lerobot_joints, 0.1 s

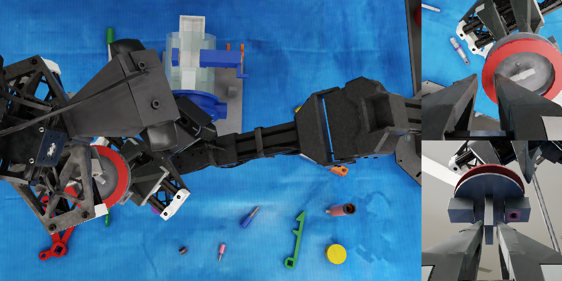R joints 7 57 -21 168 108 -141, -109 105 305, -22 25 94, 63 77 -5, 7. L joints -18 2 -23 8 109 -36, -87 124 368, 12 -8 -99, -93 -36 -8, 9. Camera -168 -2 809, 21 -2 -98, 1 -100 2
{"right_j1.pos": 6.7, "right_j2.pos": 56.7, "right_j3.pos": -21.5, "right_j4.pos": 168.2, "right_j5.pos": 108.5, "right_j6.pos": -140.7, "right_grip.pos": 12, "left_j1.pos": -18.2, "left_j2.pos": 2.1, "left_j3.pos": -23.5, "left_j4.pos": 8.2, "left_j5.pos": 109.1, "left_j6.pos": -36.5, "left_grip.pos": 16}

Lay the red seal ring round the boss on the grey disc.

{"right_j1.pos": 6.7, "right_j2.pos": 56.7, "right_j3.pos": -21.5, "right_j4.pos": 168.2, "right_j5.pos": 108.5, "right_j6.pos": -140.7, "right_grip.pos": 0, "left_j1.pos": -18.7, "left_j2.pos": 3.4, "left_j3.pos": -24.0, "left_j4.pos": 9.5, "left_j5.pos": 109.7, "left_j6.pos": -36.9, "left_grip.pos": 0}
